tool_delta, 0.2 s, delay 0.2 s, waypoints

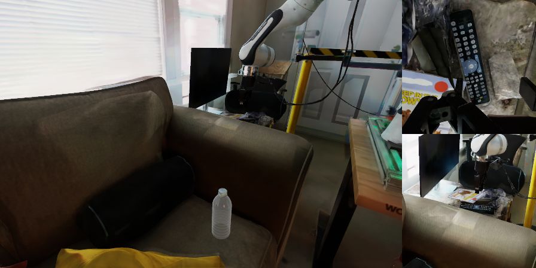R 247 326 1084, -9 99 -11, -52 -15 -84, 71. Camera 469, 0 42 91, 100 -1 0

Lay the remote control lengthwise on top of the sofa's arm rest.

R492496515517504475499
